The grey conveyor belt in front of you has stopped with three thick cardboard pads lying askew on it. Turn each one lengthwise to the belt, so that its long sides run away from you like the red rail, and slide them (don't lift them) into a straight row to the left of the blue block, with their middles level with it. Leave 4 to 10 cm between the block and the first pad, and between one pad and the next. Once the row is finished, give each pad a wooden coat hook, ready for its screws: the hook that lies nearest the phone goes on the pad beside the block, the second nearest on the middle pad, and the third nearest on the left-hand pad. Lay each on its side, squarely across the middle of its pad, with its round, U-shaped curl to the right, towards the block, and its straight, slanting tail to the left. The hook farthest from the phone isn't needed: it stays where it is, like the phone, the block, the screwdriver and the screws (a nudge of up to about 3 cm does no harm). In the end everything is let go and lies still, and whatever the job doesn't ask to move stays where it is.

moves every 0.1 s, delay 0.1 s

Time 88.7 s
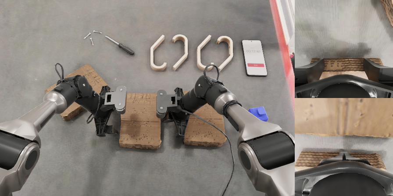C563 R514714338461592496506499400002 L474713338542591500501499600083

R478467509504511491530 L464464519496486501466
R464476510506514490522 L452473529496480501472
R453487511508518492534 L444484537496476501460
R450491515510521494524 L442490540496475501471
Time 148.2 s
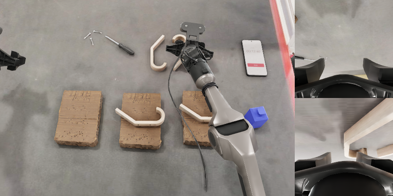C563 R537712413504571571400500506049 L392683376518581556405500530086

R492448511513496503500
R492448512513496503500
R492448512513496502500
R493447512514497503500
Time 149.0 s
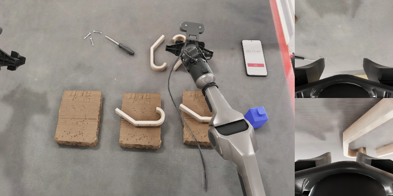C563 R536712413504571571400500506049 L392683376518581556405500530086

R493447512514497502500
R493448512513497502500
R493448511513497502500
R493449511513496502500
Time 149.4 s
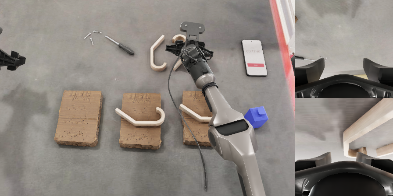C563 R537711414504570571400500506049 L392683376518581556405500530086

R493451510513496503500
R493451510513497503500
R492449511513497503500
R492445512514497503500
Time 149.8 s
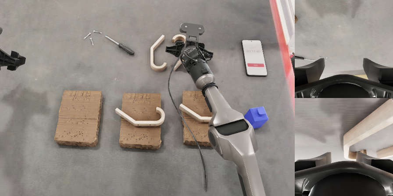C563 R537713413504571570400500506049 L392683376518581556405500530086

R493444512514496502500
R493446512513497503500
R493446512513497502500
R493446512514497502500
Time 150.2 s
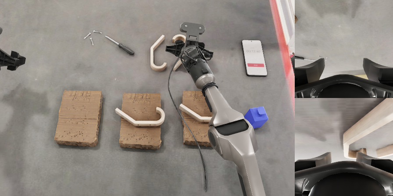C563 R537712413504570571400499506049 L392683376518581556405500530086

R493450511513496502500
R493453510512496503500
R493451510513496502500
R493450511513497503500
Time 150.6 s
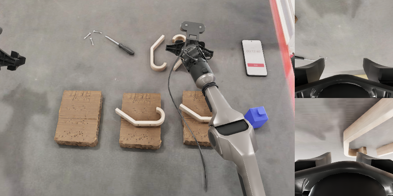C563 R537712413504571571400500506049 L392683376518581556405500530086

R492449511513497503500
R492446512514497503500
R493446512514497503500
R493446512514497503500
R489451516516495502500
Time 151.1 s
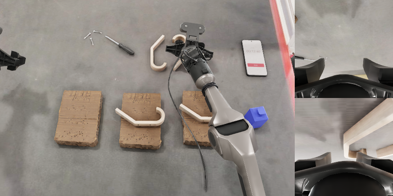C563 R537712413504571570400500506049 L392683376518581556405500530086

R486456519517493502500
R486462521517493502500
R487468521516494502500
R490467519515495502500
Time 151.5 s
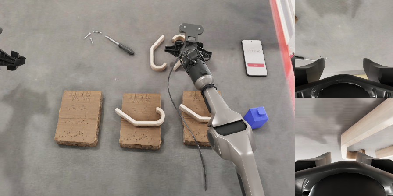C563 R535715415502569572400499504049 L392683376518581556405500530086

R491463518515496502500
R492455517515496502460
R492451516514496503460
R492451514513496503466
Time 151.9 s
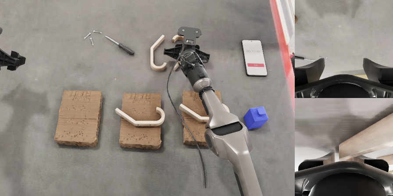C563 R535719417502568574400499503025 L392683376518581556405500530086

R493451512513497502486
R494453511512497502491
R494452511512497502491
R494452511512497502491
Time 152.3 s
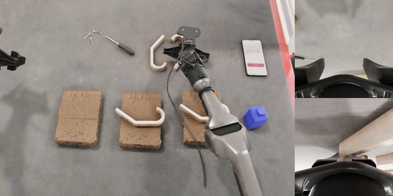C563 R535719417501567574400499503010 L392683376518581556405500530086

R494443510513497503491
R494433509513497503491
R493418503513497503491
R492403498513497502491
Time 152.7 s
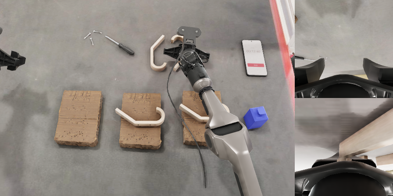C563 R535718416502568573400500503010 L392683376518581556405500530086

R490398495512497503491
R488400494512496502491
R488418497512496502491
R490435501511496502491
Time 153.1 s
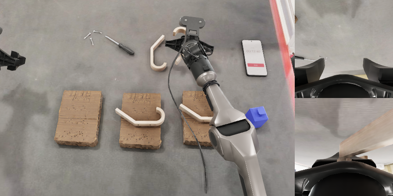C563 R535703414502568573400500503010 L392683376518581556405500530086

R491447505512496503491
R491450506512496503491
R492448508513497503491
R492445508513497503491
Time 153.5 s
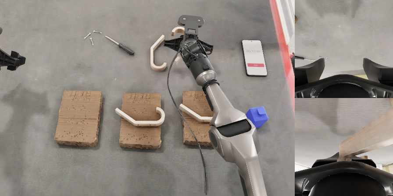C563 R534702412502569572400500503010 L392683376518581556405500530086

R492445508514497503491
R492446508514497503491
R492447509514497503491
R491445509514496503491
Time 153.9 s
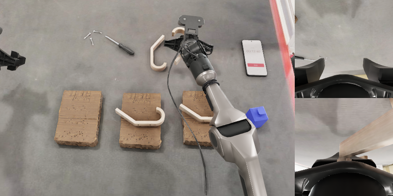C563 R534702412502570571400500503010 L392683376518581556405500530086

R491444509514496503491
R492444509514496503491
R492444509514496503491
R492444510514496503491
R492444510515497503491
R492444510515497503491
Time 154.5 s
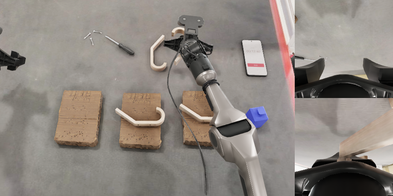C563 R534702412502570571400500502010 L392683376518581556405500530086

R493446509514497503491
R492446509514497503491
R492447509514497503491
R492446509514497503491
R492447509514497503491
R492447509514496502491
R492447509514496502491
R492446509514497502491
R492446509514497503491
R492446509514497503491
R493447509514497503491
R493447509514497503491
R493447509514496502491
R493447509514496502491
R493447509514496502491
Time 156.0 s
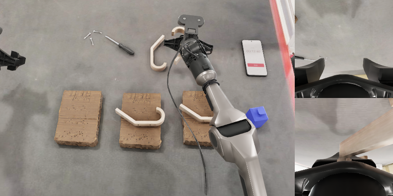C563 R534702412502570572400500503010 L392683376518581556405500530086

R492446509514497503491
R492445509514497503491
R492445509514497503491
R492445509514497503491
R493445509514497503491
R493446509514497503491
R492446509514497503491
R492446509514497503491
R492446509514497503491
R492446509514496503491
R493446509514496502491
R493446509514497502491
R500500500500500500491
hold
R498492502
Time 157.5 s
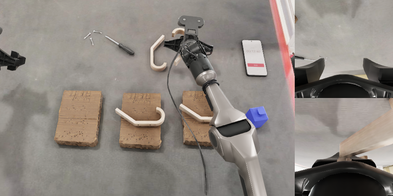C563 R534705411503572569400501504010 L392683376518581556405500530086

R496474506507498502491
R494458510511498503491
R493454511512497503491
R493452512512497503491
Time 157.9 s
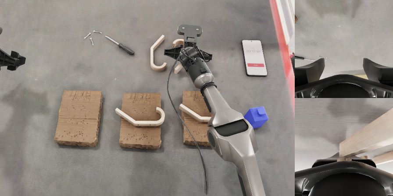C563 R536713408506577564400503505010 L392683376518581556405500530086

R493452512512497503491
R493451512513497503491
R494452512513497503491
R494452512513497503491
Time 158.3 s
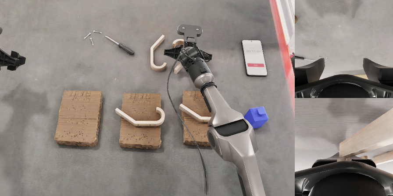C563 R535714408505577563400503505010 L392683376518581556405500530086

R493450513513497503491
R493447514514497503491
R493446514514497503491
R493447514514498503491
R493447514514498503491
R493447514514497503491
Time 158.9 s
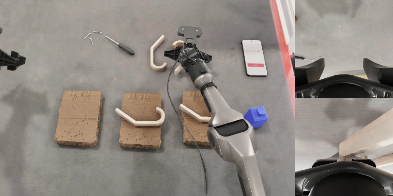C563 R535715408505578563400503505010 L392683376518581556405500530086

R494448513513497503491
R494449513513497502491
R494449513513497503491
R494449513513497503491
R494449513513498503491
R494449513513498503491
R494449513513498503491
R494450513513497503491
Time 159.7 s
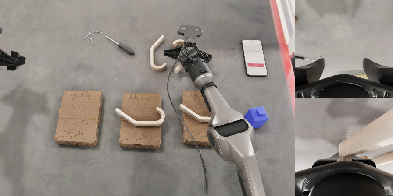C563 R535714408505577563400503505010 L392683376518581556405500530086

R494450513513497502491
R494451513513497503491
R494451513513497503491
R494451513513497503491
R494451513513497503491
R494451513513497503491
R494456511512498502491
R496467508509498501491
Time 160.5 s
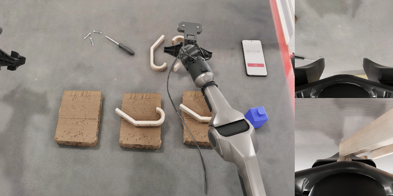C563 R534708410503574567400501504010 L392683376518581556405500530086

R498481505505499500491
R499490503
R499492503
R499494502
